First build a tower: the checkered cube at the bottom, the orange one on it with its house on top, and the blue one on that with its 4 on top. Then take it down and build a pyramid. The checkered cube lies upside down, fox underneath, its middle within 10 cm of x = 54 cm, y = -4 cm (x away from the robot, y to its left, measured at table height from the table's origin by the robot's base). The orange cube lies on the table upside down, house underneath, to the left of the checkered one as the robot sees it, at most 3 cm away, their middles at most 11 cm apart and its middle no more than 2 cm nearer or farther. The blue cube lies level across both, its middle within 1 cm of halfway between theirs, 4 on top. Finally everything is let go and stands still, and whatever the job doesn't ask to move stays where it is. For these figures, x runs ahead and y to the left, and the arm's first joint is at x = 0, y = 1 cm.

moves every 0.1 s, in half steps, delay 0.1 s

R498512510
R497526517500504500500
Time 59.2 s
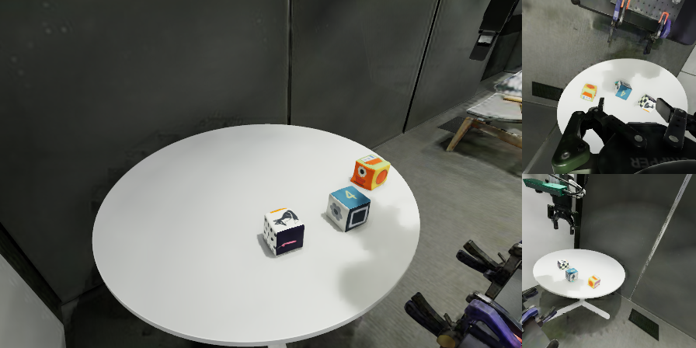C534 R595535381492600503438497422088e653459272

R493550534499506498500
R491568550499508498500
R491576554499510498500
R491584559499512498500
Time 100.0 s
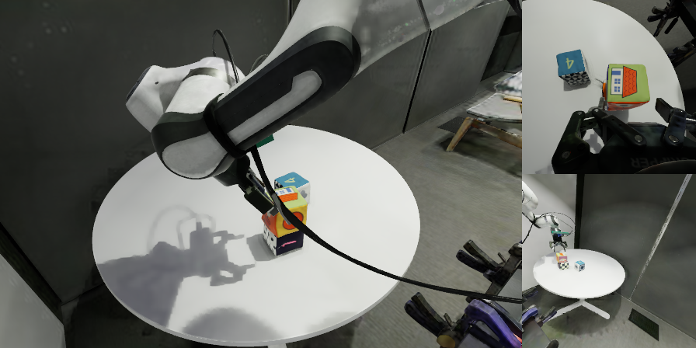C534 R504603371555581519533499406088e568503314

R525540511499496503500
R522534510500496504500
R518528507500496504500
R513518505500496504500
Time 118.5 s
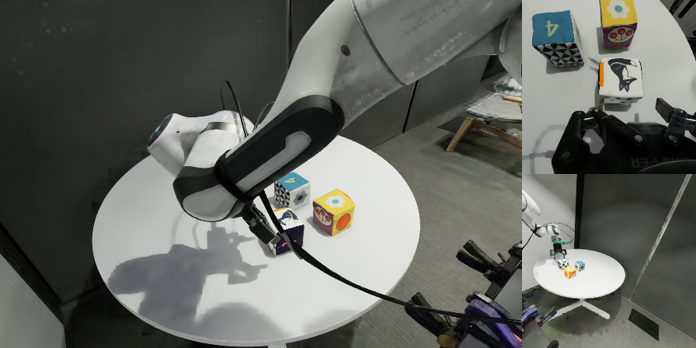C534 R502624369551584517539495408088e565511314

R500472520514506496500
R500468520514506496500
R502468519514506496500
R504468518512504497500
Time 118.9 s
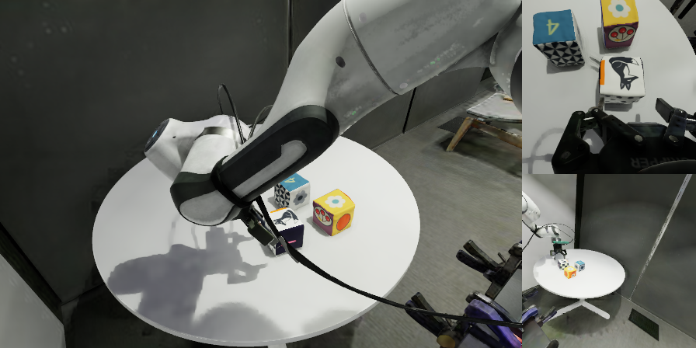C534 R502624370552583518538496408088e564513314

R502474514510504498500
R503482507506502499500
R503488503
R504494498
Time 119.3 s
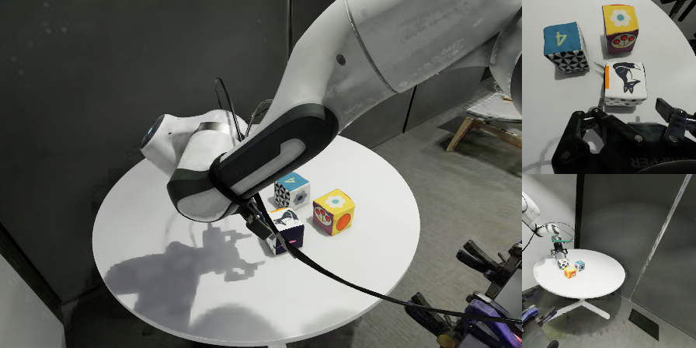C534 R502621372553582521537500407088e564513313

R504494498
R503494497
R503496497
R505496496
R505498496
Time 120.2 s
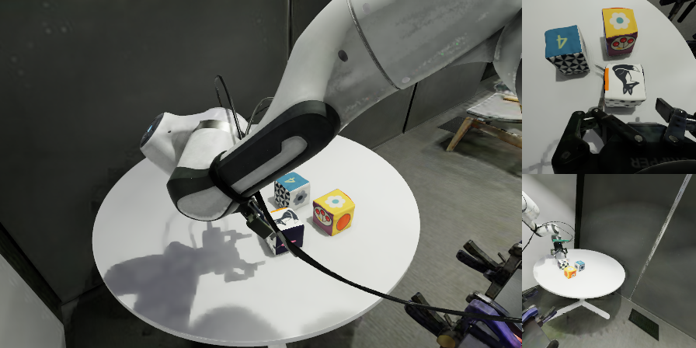C534 R502621372554582521536500407088e564512313

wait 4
R499504503
R501506506500502500500
R506512508
R510518513
R515528515
R519534518
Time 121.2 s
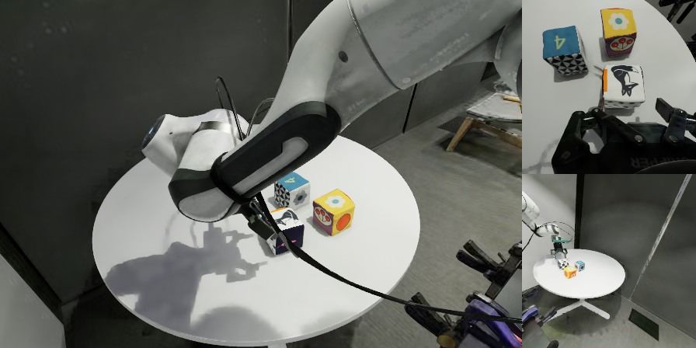C534 R504622372554582520536499407088e564512313

R519538518
R517538519
R514532518
R509526516
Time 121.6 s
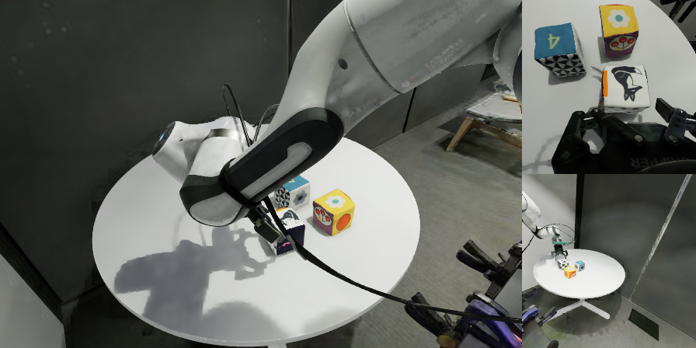C534 R507626373554582520536498407088e565512314

R504518514
R499514513
R498510514503502503460
R498508514503502503460
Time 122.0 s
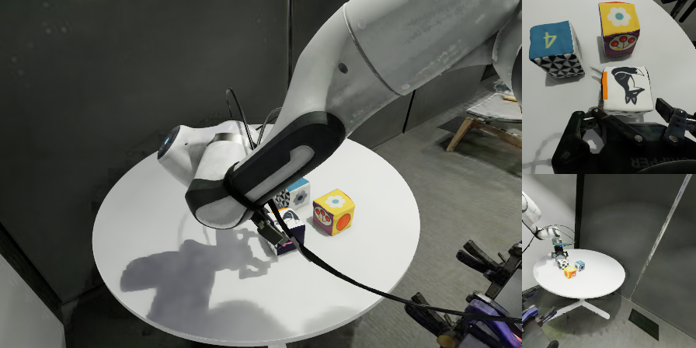C534 R507627373554582520536498407085e565512314

R499498513501502506460
R501490513499502512460
R512458517493500523460
R523428516489500533460
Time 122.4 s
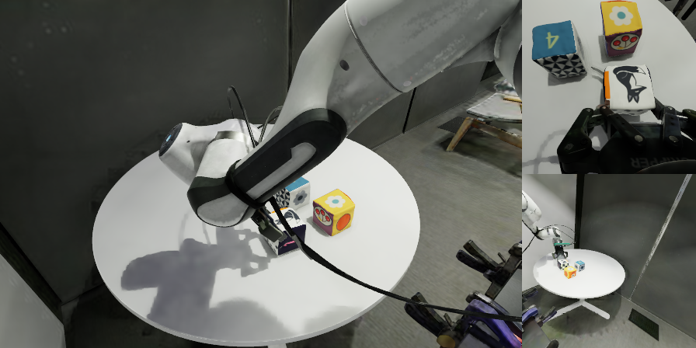C534 R507626375551584520536500407070e567508315

R540388517481496541460
R556360512475494548490
R569352509473494552490
R578354507471492552490
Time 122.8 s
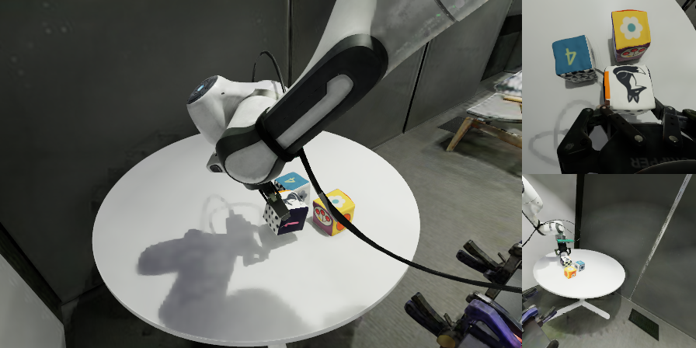C534 R510611382532594515538502407070e579490317

R586388508474492549490
R589424513476492545490
R582454516480492539490
R578478522481492537490
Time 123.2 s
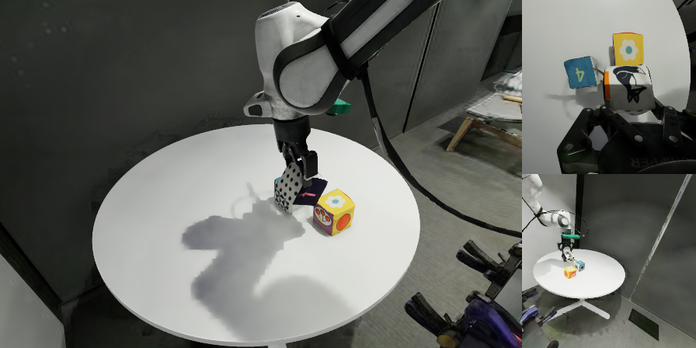C534 R523596386510599504540500408070e597473318

R574488529482492534490
R573492537485492535490
R554492533489494529490
R551490536489494529490
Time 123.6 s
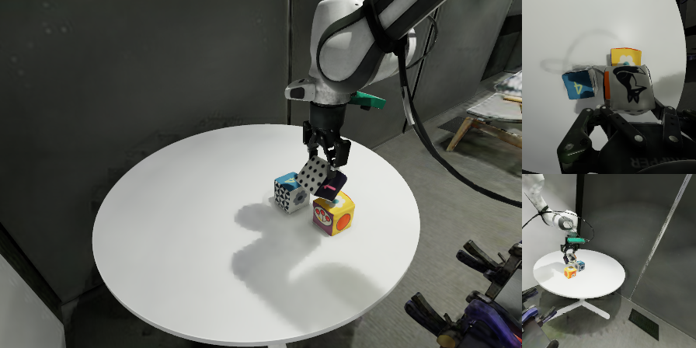C534 R537596391496600496542499409070e607468319

R550488539488494532490
R555488546487494534490
R545488543491494528490
R549488546491494528490
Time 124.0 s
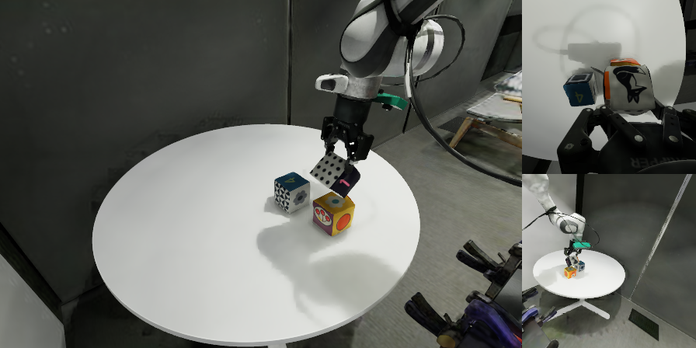C534 R545597395485598490544498410070e612467321

R548488544490494531490
R553488546485492535490
R542488540487494530490
R542498545487494530490
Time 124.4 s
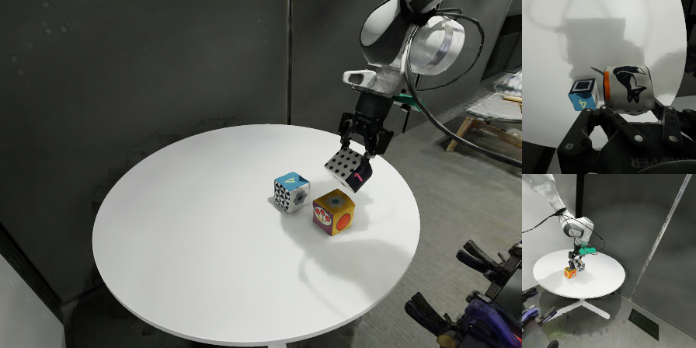C534 R556597401473595485545499411070e617467324

R536510547486492532490
R539522553483492536490
R523520551487492530490
R521532556487494530490
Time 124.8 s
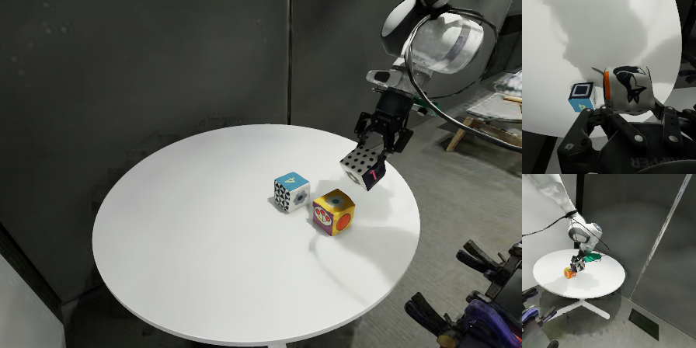C534 R568599405461589477547498412070e622469329

R517542558486492532490
R520550561484492538490
R515544559489494533490
R520550565487494534490
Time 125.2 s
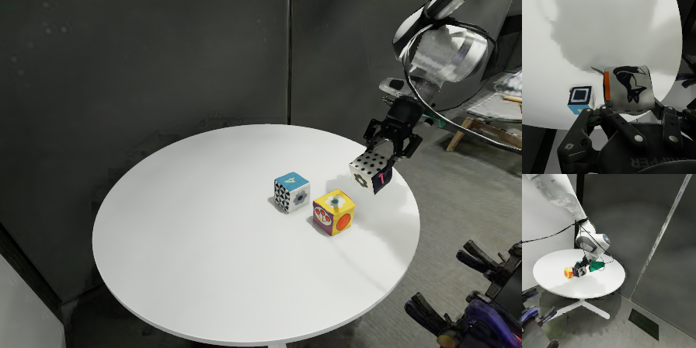C534 R575606409452583470549497413070e624475338

R520552565488494536490
R522554569487494539490
R516546565489496533490
R518552566489496533490
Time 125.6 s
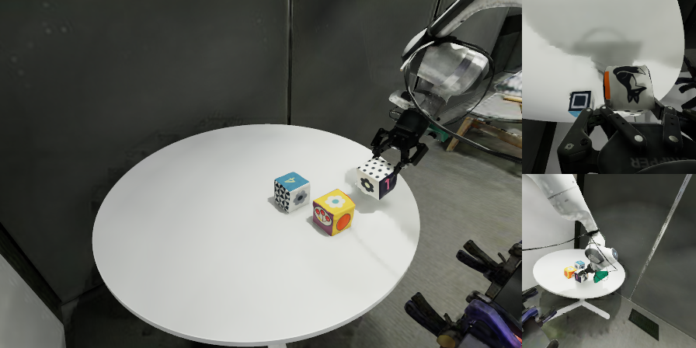C534 R582614413444574463551496414070e628484349

R521554567488496536490
R521556567488494538490
R518558564489496535490
R513560558492498532490
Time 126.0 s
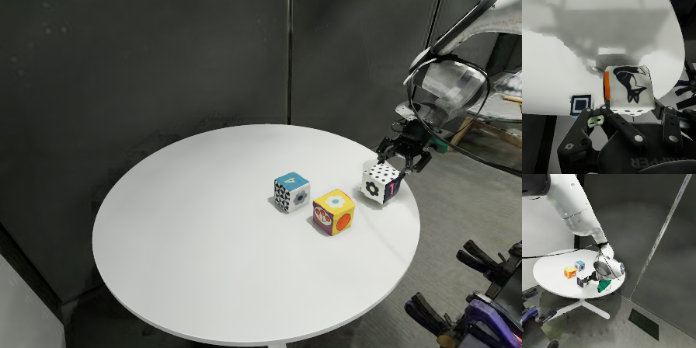C534 R588622417437565457553495415070e633496358

R500546548497498523490
R487530541500498520490
R483516536502498514490
R482512534505500511490
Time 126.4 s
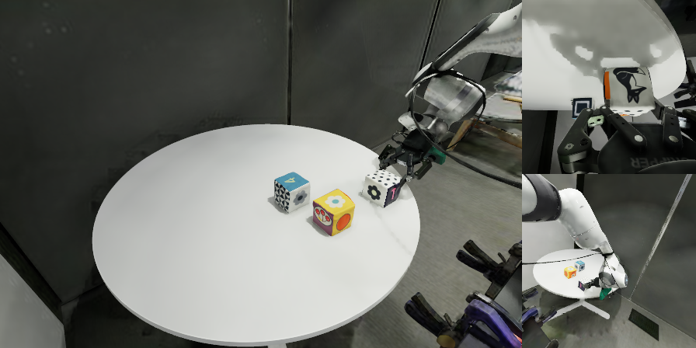C534 R590627419434559454554496416070e637505363

R485510531505500511490
R488510527504500509490
R490510526504500509518
R489508525504500509518
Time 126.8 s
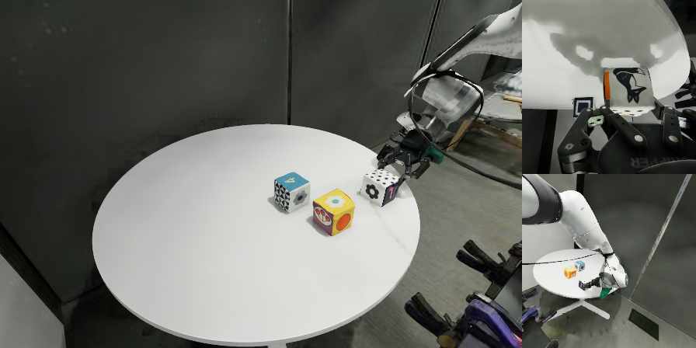C534 R589627420433559454554496416070e637506363

R489500520504500509518
R490490513503500507512
R489462500506500499500
R487434490508500492500
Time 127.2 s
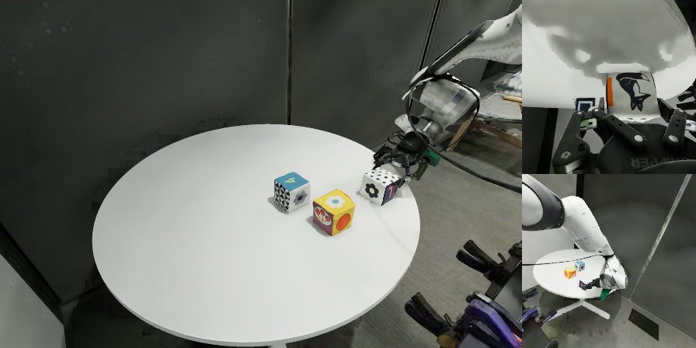C534 R587630422432558455554499416088e636507364

R483422486515500480500
R481418478523502468500
R483432472526502456500
R489448465530502449500
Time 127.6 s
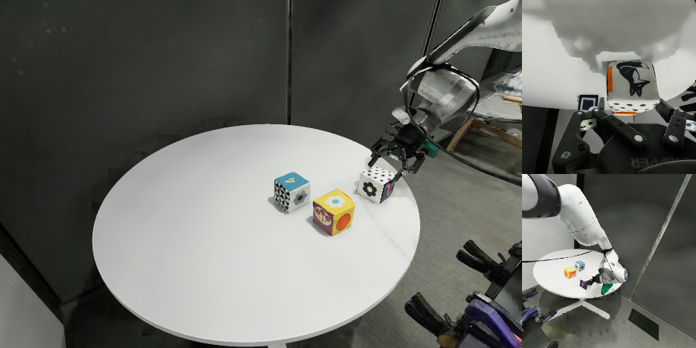C534 R583623423437567461554502416088e632499360

R499464463530500445500
R508472464530500445500
R511476467530502445500
R513476470531502447500
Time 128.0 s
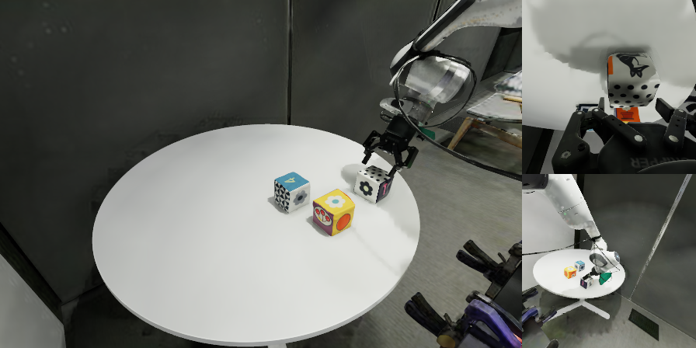C534 R580621421456585471555501417088e623488351

R512476473533504446500
R511474475534504448500
R509472476534504448500
R508470479533502450500
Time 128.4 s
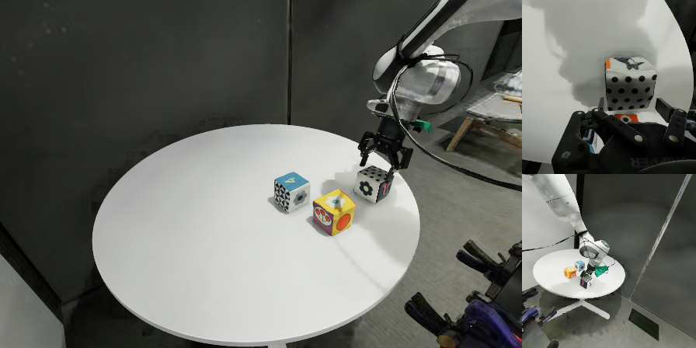C534 R579622419479597485555499417088e614482343

R507470482534502452500
R504470485534504452500
R502470486536504453500
R501470487537504455500
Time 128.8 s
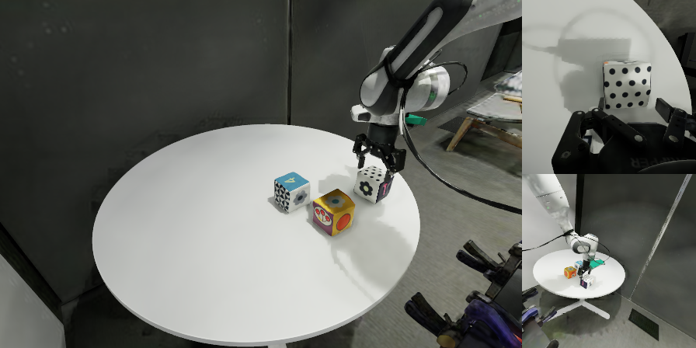C534 R578622418504600499555497417088e605479335

R497470488537504455500
R496474491536502458500
R494478496536502458500e434508440
R496484500536502458500
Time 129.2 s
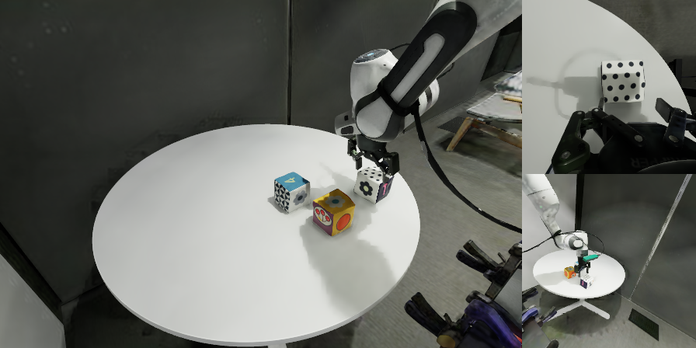C534 R576620416527595515556497417088e594480326

R498486501535504456500
R499486503536504453500
R499488512532504459500
R499492518530502465500
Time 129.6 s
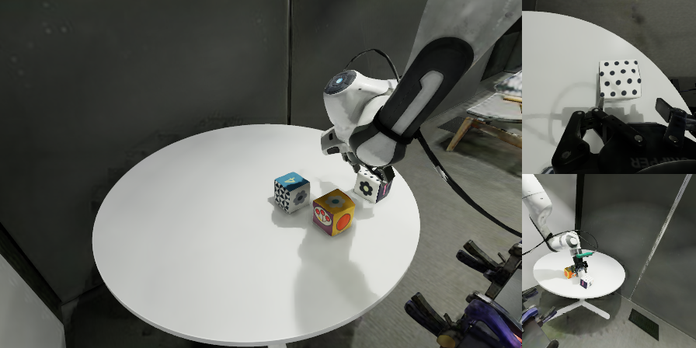C534 R575621413546584528555497417088e584485319

R503496523526502471500
R508492523522502480500
R508490523517502484500
R509488520516502486500
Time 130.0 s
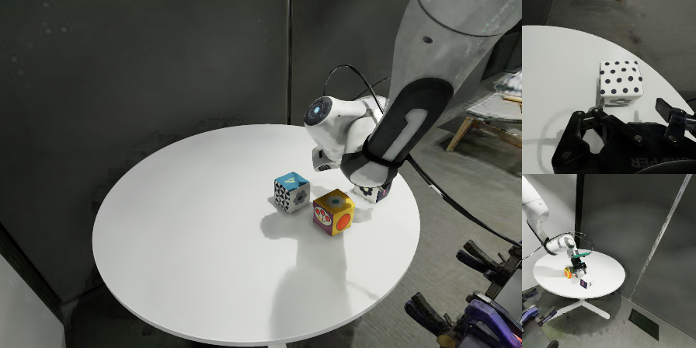C534 R576624414556576534555497417088e576491315

R508486518513502490500
R504482514512502493500
R500480511511502495500
R500476509509502496500
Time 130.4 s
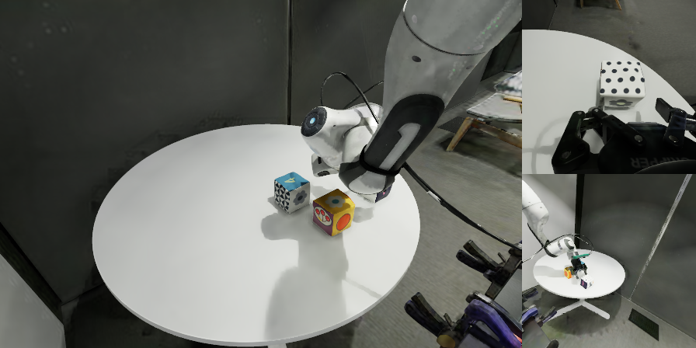C534 R577625415558573536555497417088e574495315

R500474509508502499500
R500472509508502499500
R499472507508502499500
R499478503506502499500
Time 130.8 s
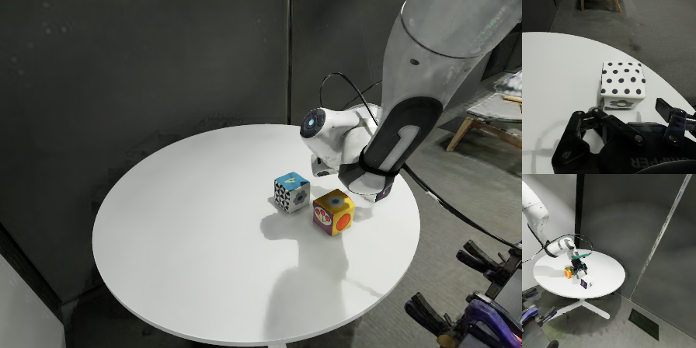C534 R577624416559571538555499416088e573495314

R497484499
R498490496
R500494496
R502496495
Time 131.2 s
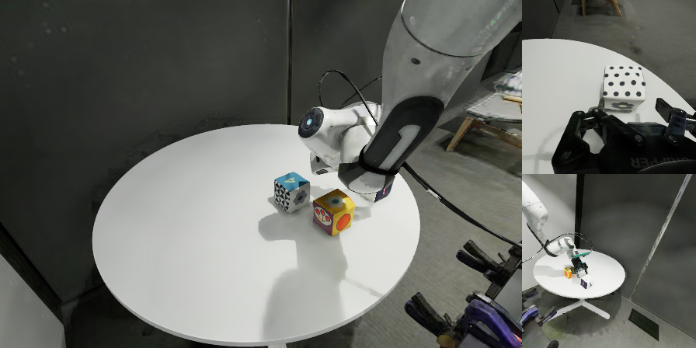C534 R576622417560570539554500416088e573495313

R502498495
R502500495
R504502494
R505502496
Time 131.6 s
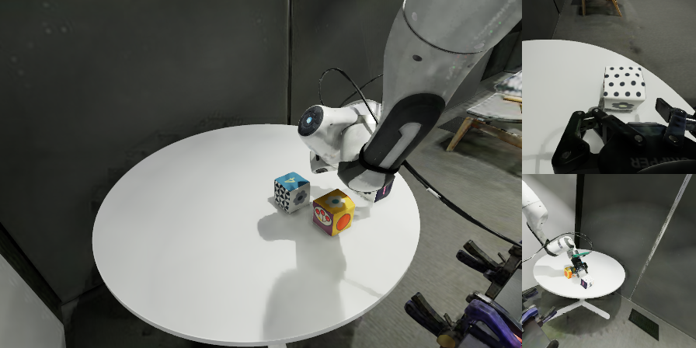C534 R576622417560570539554500416088e573494313

R503502497
hold
hold
hold
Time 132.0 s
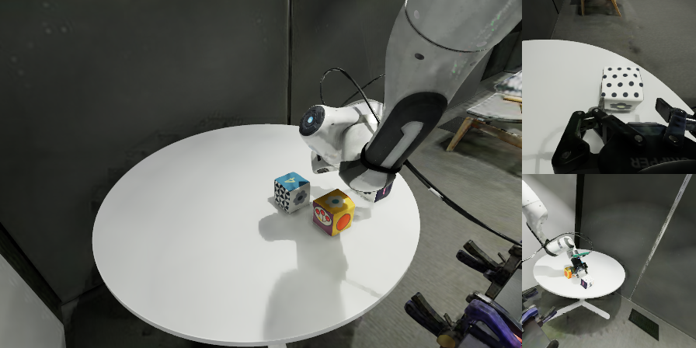C534 R577622416560570538554500416088e574494314

R496502502
R498504501
R497504503498502501500
R496504506
R493506510498506501500
R489506516498510501500
R489506516500510500500
R489508514500512500500
R491510509499510498500
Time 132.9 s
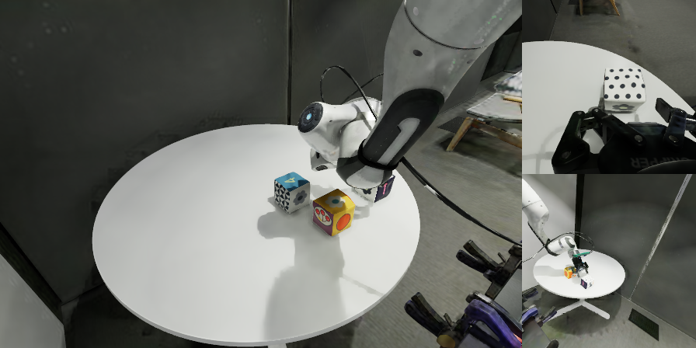C534 R576621418560571537552501415088e574494315

R492514506499508498500
R496518506
R501524506
R509532509
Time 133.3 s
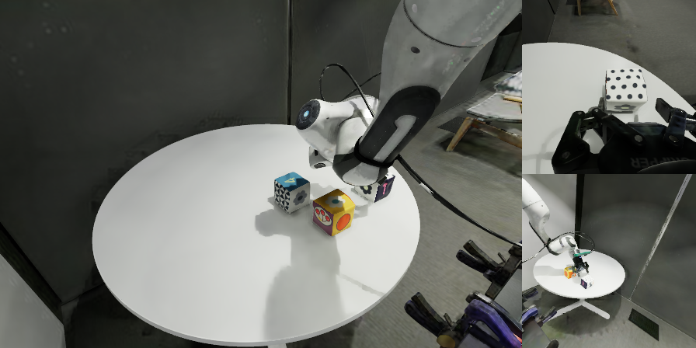C534 R576621418561571536551500414088e574494316

R513538514
R516544517
R516548521
R512546521
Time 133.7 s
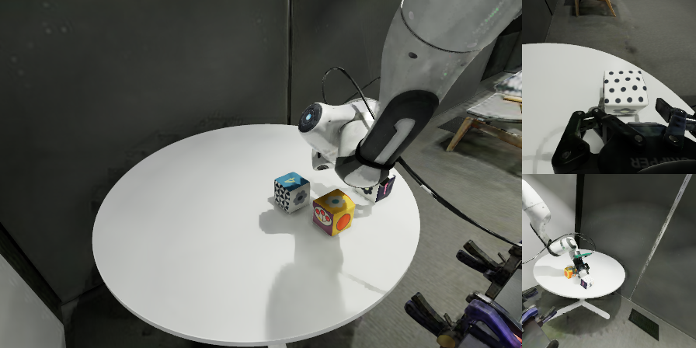C534 R580623419562570535550499413088e574496317

R506542519
R498534516
R493528514
R490522511501502502460
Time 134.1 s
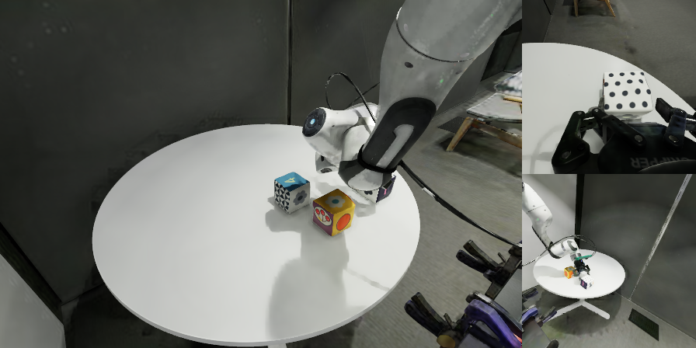C534 R582626420562570535549499413088e574497319

R490520511502502504460
R491512510497502508460
R495504509494500511460
R496490506488498523460
